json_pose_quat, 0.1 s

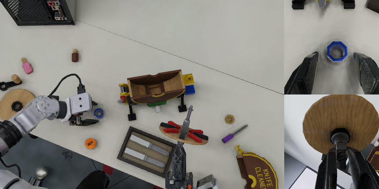R 234 -78 203, 83 36 43, 48 -4 -88, 12. L 272 182 23, 36 -61 -70, -86 -51 0, 48. Camera 105 -38 942, 28 11 -95, 37 -93 0
{"right": {"position": [0.234, -0.078, 0.203], "rotation": [0.651, -0.475, 0.239, -0.542], "gripper": 0.012}, "left": {"position": [0.272, 0.182, 0.023], "rotation": [0.192, 0.801, -0.457, 0.335], "gripper": 0.048}}

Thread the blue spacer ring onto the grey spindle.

{"right": {"rotation": [0.651, -0.475, 0.238, -0.543], "gripper": 0.000}, "left": {"position": [0.274, 0.177, 0.016], "rotation": [0.189, 0.803, -0.457, 0.332], "gripper": 0.049}}
